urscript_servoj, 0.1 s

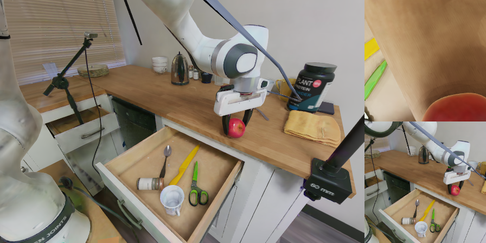R joints -32 18 11 -111 -4 130 -36, 573 -233 41, 0 -1 -100, 89 -46 0, 75. Camera 72 -375 376, 66 54 -53, 63 -78 -1
servoj([-0.5552, 0.3072, 0.1884, -1.9332, -0.0744, 2.2741, -0.6314])
rq_move(14)

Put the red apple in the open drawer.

servoj([-0.5575, 0.2733, 0.1942, -1.9279, -0.0601, 2.2282, -0.6368])
rq_move(35)
